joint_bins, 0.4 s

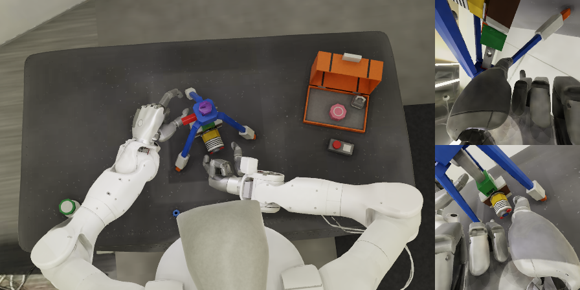R joints 63 -47 -6 115 128 2 19, 418 -13 98, 96 19 -23, 25 -92 30, 74, tips -57 -55 199, -55 -140 198, -23 -77 97, -4 -81 91, 15 -88 82. L joints 46 -41 20 81 -87 -37 4, 552 79 149, 48 -78 -39, 85 31 43, 33, tips -46 76 198, -43 118 197, -21 75 100, -1 76 94, 18 83 84. Camera 75 26 1538, 24 -2 -97, -10 -100 0

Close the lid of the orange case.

130 110 128 142 124 124 117 204 128 128 128 128 128 128 128 128 128 128 128 128 128 128 128 122 121 132 139 138 126 125 93 128 128 128 128 128 128 128 128 128 128 128 128 128 128 128
